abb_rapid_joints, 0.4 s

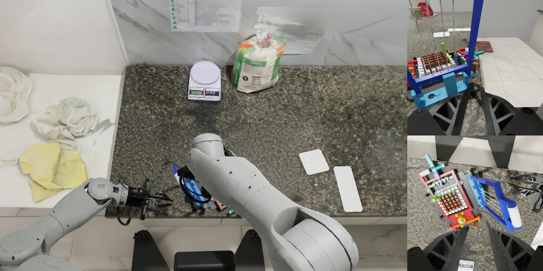R joints 80 -94 -58 -110 32 -41 29, 351 -4 317, 20 5 -98, -11 99 2, 28. L joints 21 -21 17 -95 -57 -22 -51, 330 110 112, -3 -92 -38, -100 4 0, 18. Camera 8 12 1236, 47 -2 -88, -2 -100 2
T_ROB_R: MoveAbsJ [79.7,-94.1,-57.8,-109.6,32.1,-40.8,29.3], vmax, fine, tool0;
T_ROB_R: g_MoveTo 28.3;
T_ROB_L: MoveAbsJ [20.7,-20.8,16.6,-94.9,-57.1,-22.0,-51.5], vmax, fine, tool0;
T_ROB_L: g_MoveTo 18.4;

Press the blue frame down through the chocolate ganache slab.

T_ROB_R: MoveAbsJ [74.3,-92.4,-50.9,-107.3,19.2,-40.7,25.0], vmax, fine, tool0;
T_ROB_R: g_MoveTo 28.6;
T_ROB_L: g_MoveTo 18.9;
